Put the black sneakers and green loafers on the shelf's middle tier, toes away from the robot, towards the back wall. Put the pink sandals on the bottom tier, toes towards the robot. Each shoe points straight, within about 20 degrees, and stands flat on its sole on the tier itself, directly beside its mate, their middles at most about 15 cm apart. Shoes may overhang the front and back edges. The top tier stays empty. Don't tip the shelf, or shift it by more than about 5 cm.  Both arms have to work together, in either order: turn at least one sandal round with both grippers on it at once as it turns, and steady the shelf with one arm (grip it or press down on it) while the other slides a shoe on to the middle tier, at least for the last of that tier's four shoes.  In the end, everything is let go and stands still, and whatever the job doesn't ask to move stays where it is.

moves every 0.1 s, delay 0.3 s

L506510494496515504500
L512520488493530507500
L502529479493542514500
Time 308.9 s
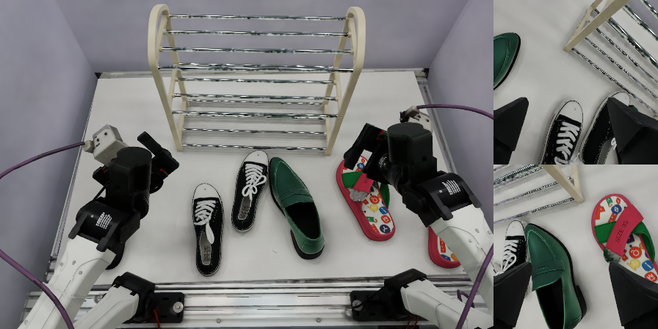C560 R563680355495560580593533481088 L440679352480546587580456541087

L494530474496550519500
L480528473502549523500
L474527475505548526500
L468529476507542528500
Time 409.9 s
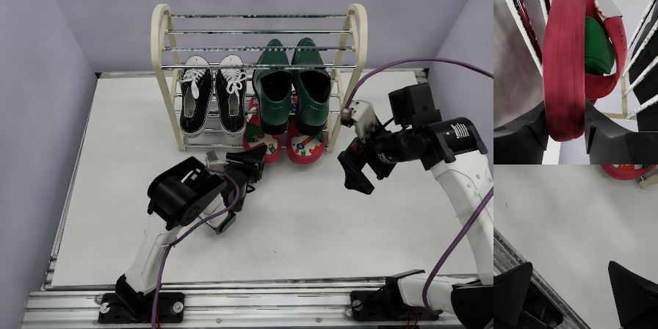C560 R555677345453582533561503579087 L506724389525510596500401511030

L504494502
L503494501
L502494501
L501494501
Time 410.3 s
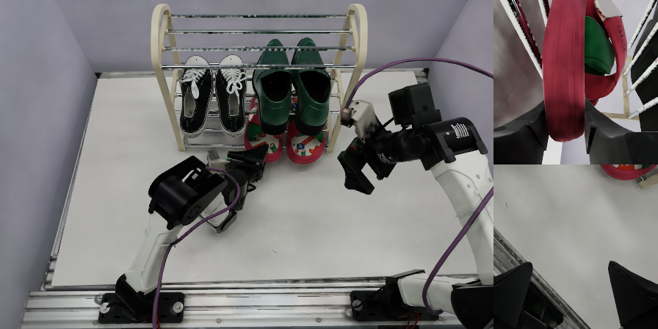C560 R555677345453582533561503579087 L507724390526510596502401510030

L500495501
L500496500
L500496500
L500496500
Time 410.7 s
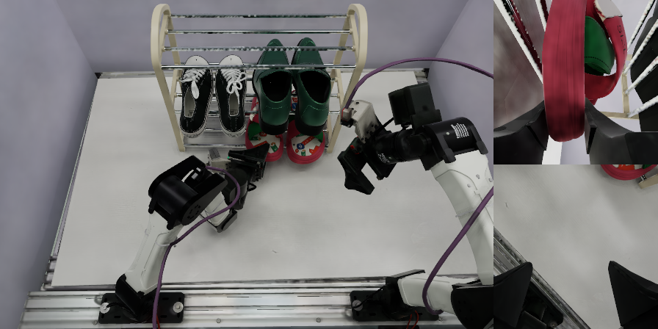C560 R555677345453582533561503579087 L508723390527510596502400509030

L500496500
L500497500
L500497500
L500497500
L500497500
L500497500
L500497500
L500497500501500499540
L500497500501500499540
L500497500501500500540
L500500500500500500508
L500504500
L499505499
L500506499
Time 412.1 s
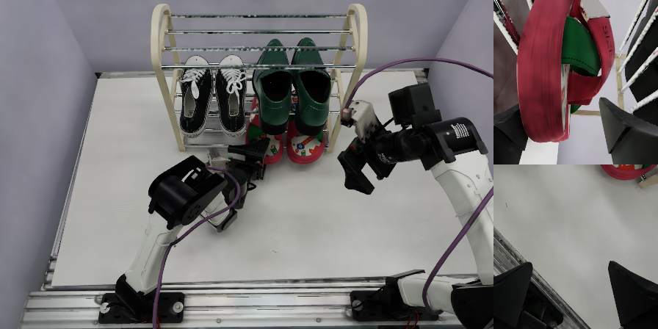C560 R555677345453582533561503579087 L508722390527507596500400507069

L499506499
L500505499
L500505499
L500505499
L500505499
L500505499
L494503492499499501500
L489501484499497501500
L483499471498496502500
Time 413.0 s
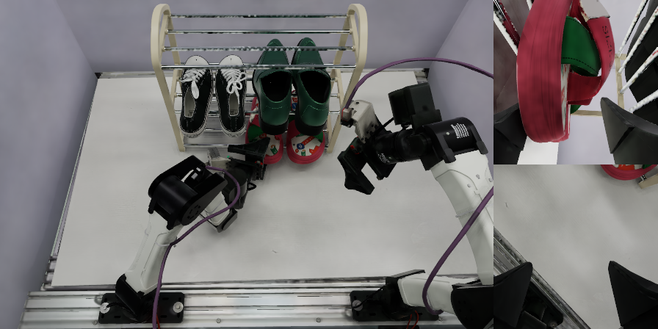C560 R555677345453582533561503579087 L508722391527507596500400507072

L479495462498495502500
L483484455500497500500
L485475454502498498500
L491474462503500496500
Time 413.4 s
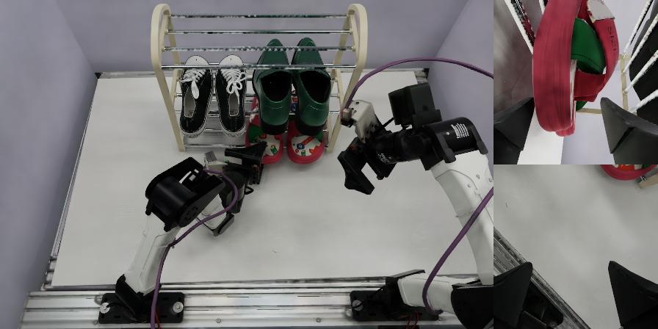C560 R555677345453582533561503579087 L505723386525511596503401511072

L497477471504501495500
L499487484503500496500
L498498491
L496502495
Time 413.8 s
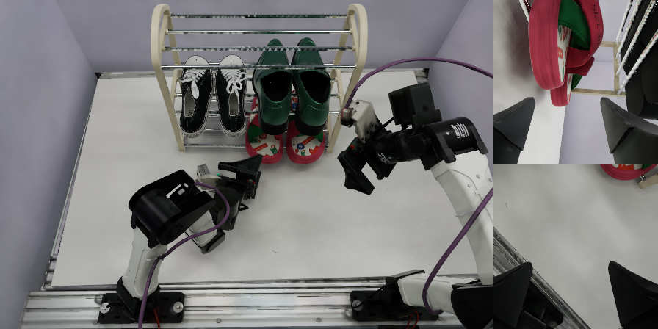C560 R555677345453582533561503579087 L502718374526512596504401511072

L495502496
L495502496
L496502496
L497502496
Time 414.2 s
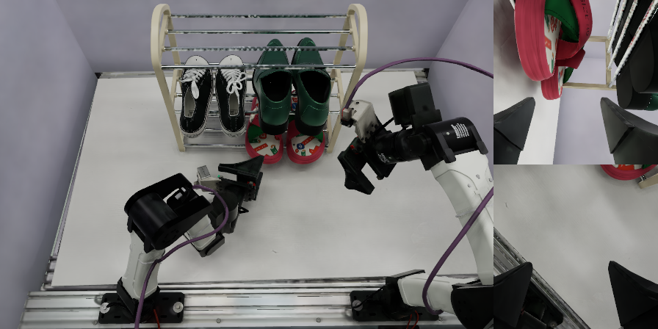C560 R555677345453582533561503579087 L503714371527509596502400508072

L499502497
L499502498
L499503500
L499504500
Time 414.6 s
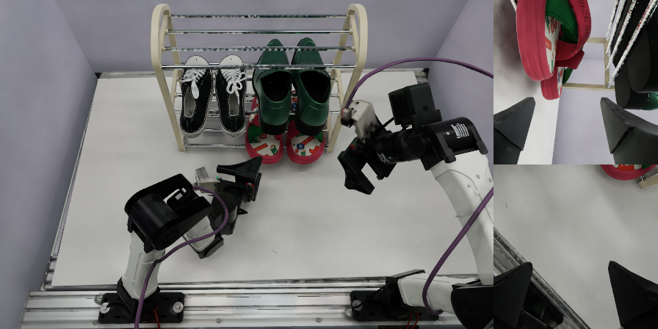C560 R555677345453582533561503579087 L502714370526508596501400508072

L500504500
L500504500
L500504500
L500504500
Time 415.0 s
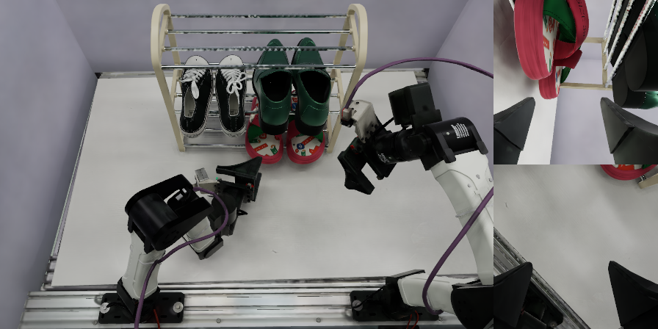C560 R555677345453582533561503579087 L502713370526507596500400507072

L500504500
L500503500
L500502500
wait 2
R503498513507512497493
R506495526514524495493
R503485538527539498494
R499479543536550502500
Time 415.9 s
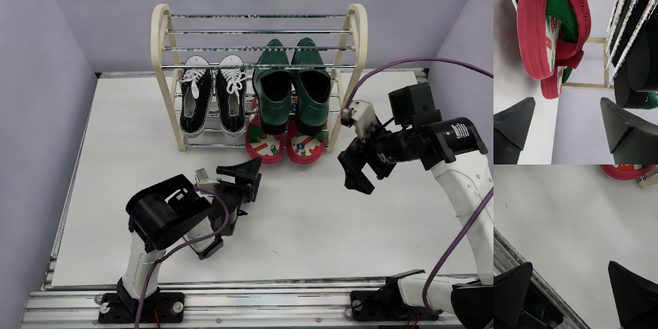C560 R555677345453582534561502579086 L502714370526508596500400508072

R491472543541554511500
R485464543545556519500
R478464543545553528500
R474465541544550534500
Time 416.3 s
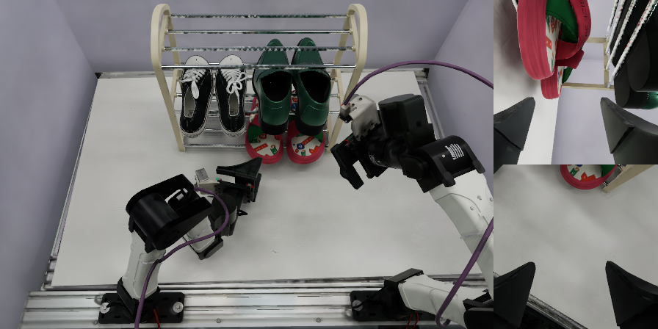C560 R555674350466576556576487563081 L502714370526508596500400508072

R469478541534536532500
R466489541524522528500
R475501540514512518500
R484509537507505510500
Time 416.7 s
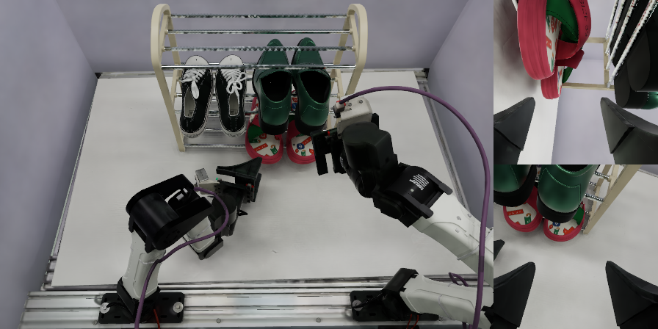C560 R543667359488539591597486519081 L502714370526508596500400508072

R496511532503505505500
R505513529501505502500
R503511519501503501500
R500507512
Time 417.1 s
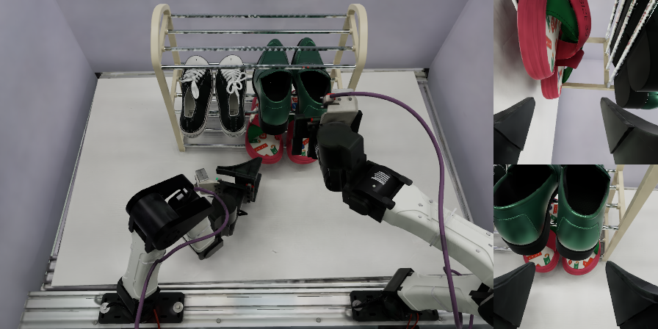C560 R535666368493525597600499507081 L502714370526508596500400508072

R498503506
R498504504
R499506504
R499506504
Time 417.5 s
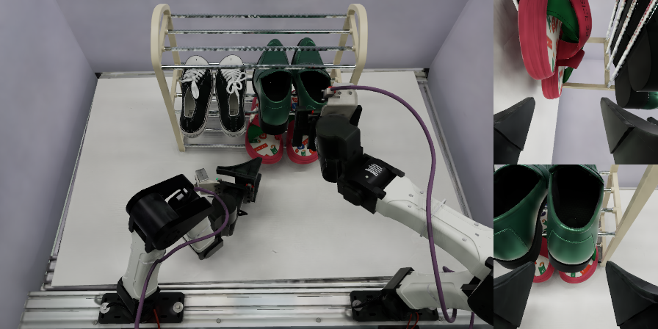C560 R536668375498525597600501502081 L502714370526508596501400508072

R499507503
R500508502
R501508501
R501505500
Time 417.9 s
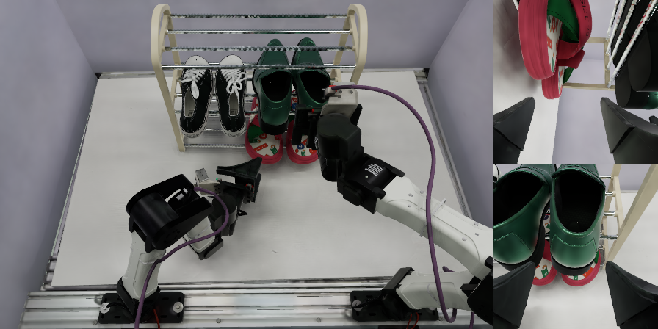C560 R536667375497523597600502503081 L502714370526508596501400508072

R501502500
hold
hold
R499497509501500499500
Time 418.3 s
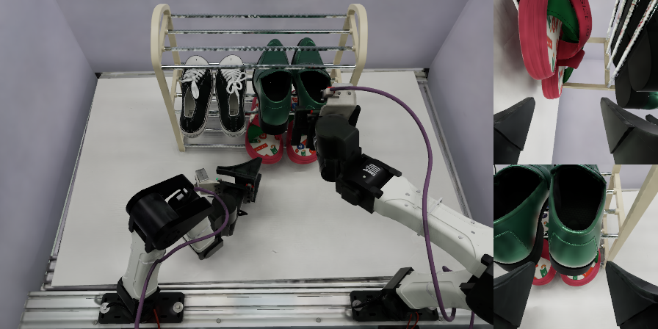C560 R536669376497524597600502502081 L502714370526508596501400508072

R498493518503500500500
R498495529503500500500
R497494535504499501500
R496489534504499502500
R496486530505499503500
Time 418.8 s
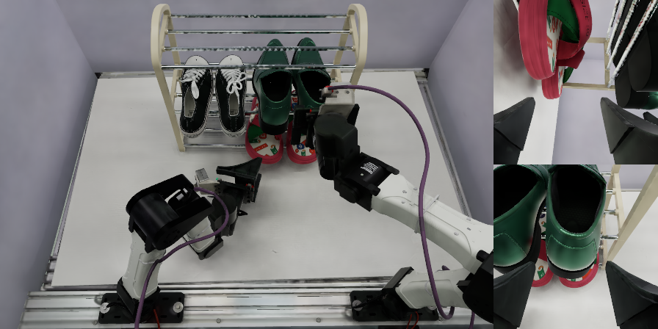C560 R536671378498525597600500502081 L502714370526508596501400508072

R496485524504500503500
R498487521504501503500
R498486515504501502500
R498485510504500502500
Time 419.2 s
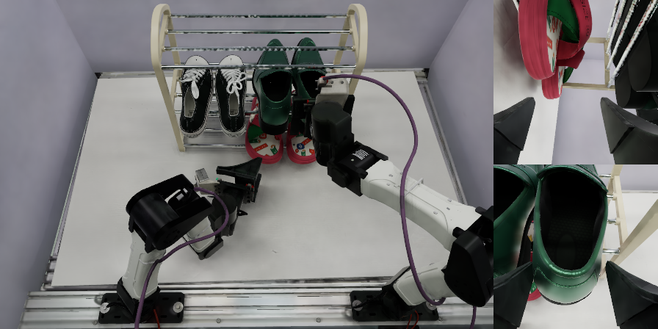C560 R537675387500526597600498501081 L502714370526508596501400508072

R497482505504500503500
R497481504504500503500
R497481504504500503500
R497481504504500503500
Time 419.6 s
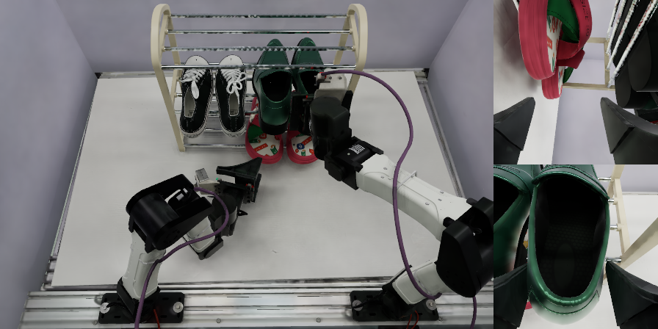C560 R537677391501526597600497500081 L502714370526508596501400508072

R498484503503500503500
R499491502
R500497500
hold
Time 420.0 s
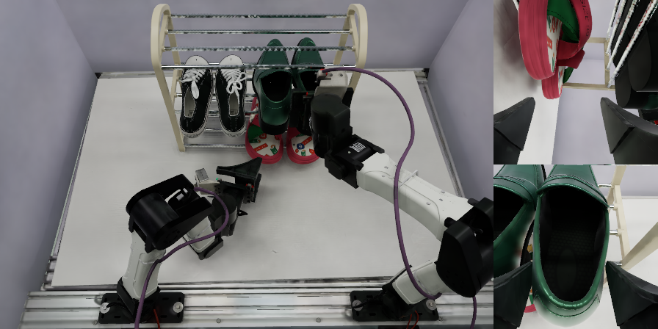C560 R537674392500524597600499500081 L502714370526508596501400508072

hold
R500501499500500500460
R500501499500500500460
R499501499500500500460
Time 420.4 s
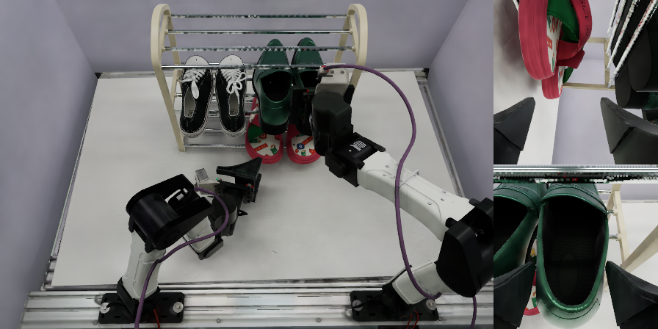C560 R536672392500523597600500500081 L502714370526508596501400508072

R499501499500500500460
R499501500500500500460
R499501499
hold
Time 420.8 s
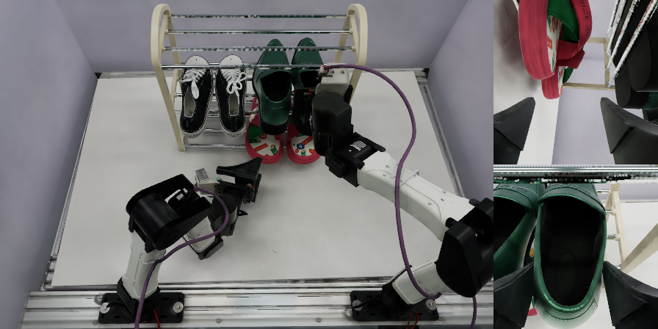C560 R537672392501523597600499499072 L502714370526508596501400508072

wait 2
R501496500500501500490
R503490501499502500490
R504491504500503500490
R505492506501504501490
R504498506502504501490
R504504506501504501490
R504503506501503501490
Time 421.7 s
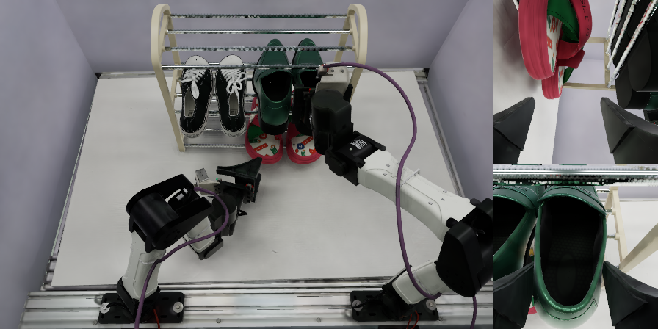C560 R537672392501524597600499499072 L502714370526508596501400508072

R504503506501504501490
R504503506501504501490
R504503506501504501490
R504503506501504501490
R504503506501503501490
R504503506501503501490
R504503504
R504502503
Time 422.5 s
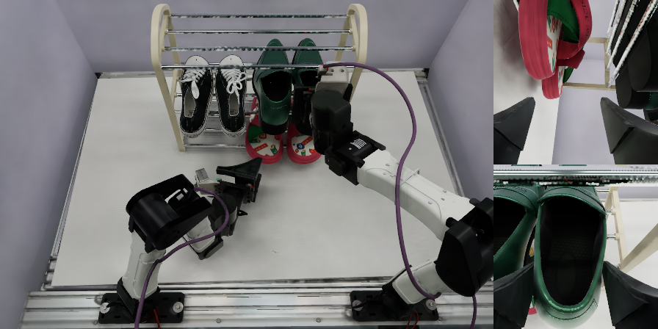C560 R537672393501524597600499499072 L502714370526508596501400508072

R505502502
R504502501
R504502500
R504502500
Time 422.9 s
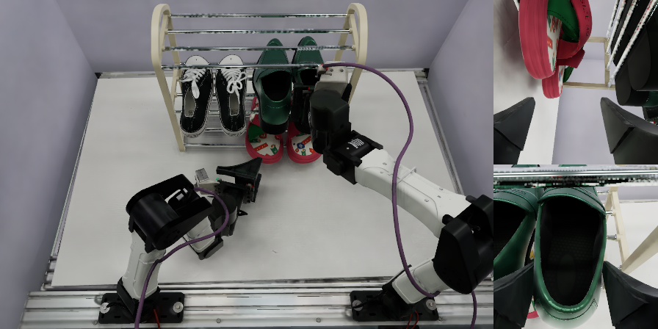C560 R537672394502522597600500498072 L502714370526508596501400508072

R504502500
R504502500
R503502499
R503502499
R502502499
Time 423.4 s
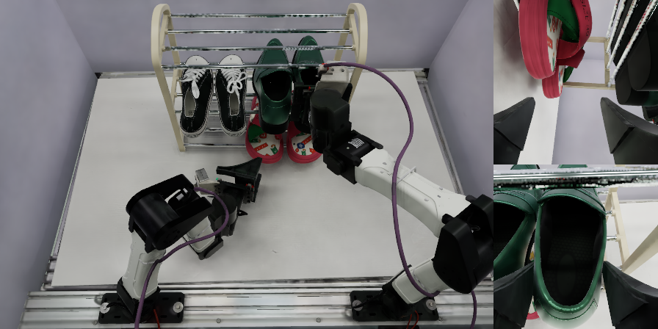C560 R537672394503522597600501497072 L502714370526508596501400508072

R502502499
R502502499
R502502499
R502502499
R502502499
R502502499
R506499499499501495490
R510496499499501492490
R510500499499501492490
R511504499500501492490
R510504499500502493490
R509503499500502494490
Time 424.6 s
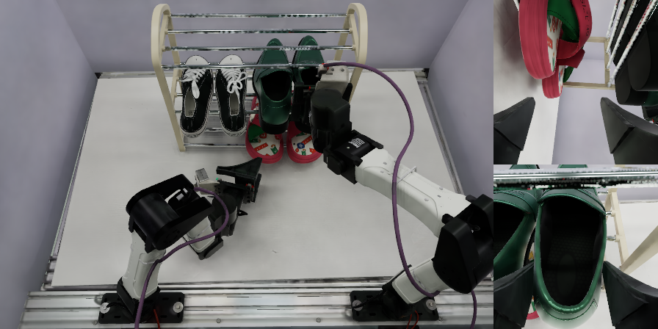C560 R537672394502522597600499498072 L502714370526508596501400508072

R509503498499502495490
R509503498499502495490
R509503498499502495490
R509503498499502495490
